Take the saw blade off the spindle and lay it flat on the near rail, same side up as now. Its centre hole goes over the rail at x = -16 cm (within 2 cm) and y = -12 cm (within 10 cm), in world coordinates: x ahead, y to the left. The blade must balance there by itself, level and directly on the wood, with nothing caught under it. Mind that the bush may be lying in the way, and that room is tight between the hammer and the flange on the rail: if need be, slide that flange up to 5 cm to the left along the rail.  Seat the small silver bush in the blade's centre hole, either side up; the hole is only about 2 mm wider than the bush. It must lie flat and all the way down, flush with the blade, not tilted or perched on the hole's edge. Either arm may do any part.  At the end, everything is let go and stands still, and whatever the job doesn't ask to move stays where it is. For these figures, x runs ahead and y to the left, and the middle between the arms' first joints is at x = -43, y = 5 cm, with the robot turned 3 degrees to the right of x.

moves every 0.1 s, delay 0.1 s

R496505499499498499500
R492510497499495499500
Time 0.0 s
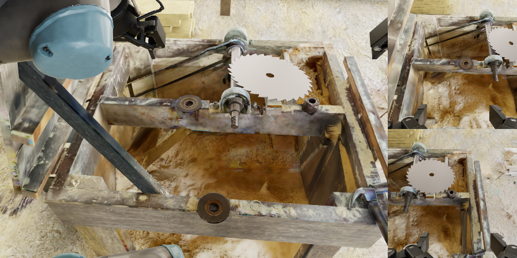C549 R588588364504588547600500491088 L466590374503589546600500493087

R482524494497489497500
R473536490495483496500
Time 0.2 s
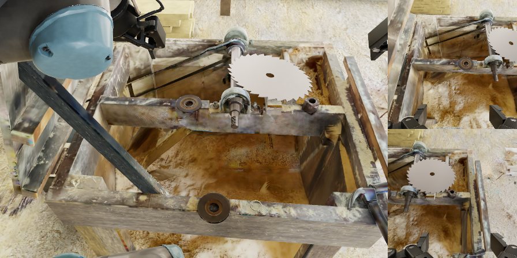C549 R587589364504588547600499493088 L466590374503589546600500493087

R460552486493474494500
R450566482491467493500
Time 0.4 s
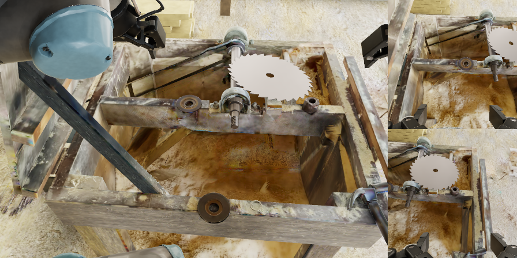C549 R584593363503589546600497499088 L466590374503589546600500493087

R442576479489462492500
R438582477488458491500
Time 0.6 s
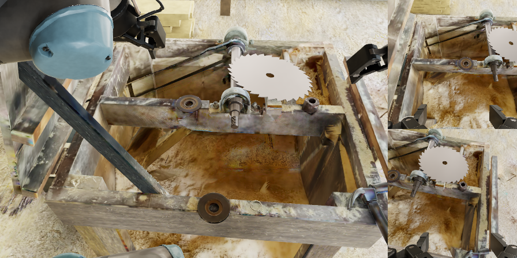C549 R578600361500590543599495512088 L466590374503589546600500493087

R435585476488455490500
R434586475487454490500
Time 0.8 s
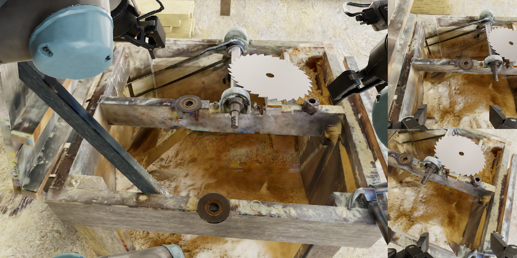C549 R571610359496593538595492529088 L466590374503589546600500493087

R434587475487453489500
R434588474487453489500
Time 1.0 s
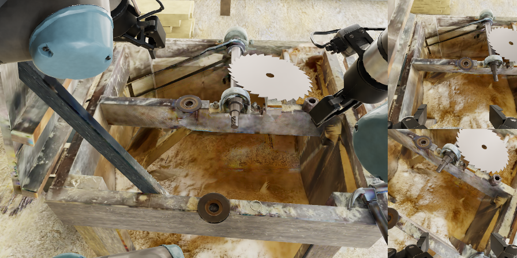C549 R563620356494595532588490547088 L466590374503589546600500493087

R434588474487452489500
R435588474487453489500
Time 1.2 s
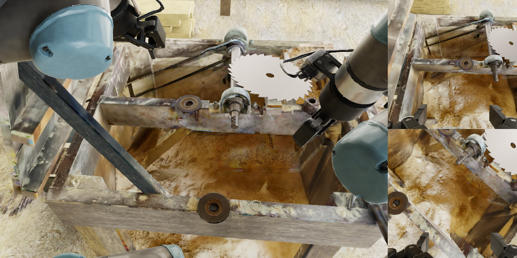C549 R555630353492597525576490564088 L466590374503589546600500493087

R435588474487453490500
R435588474487454490500
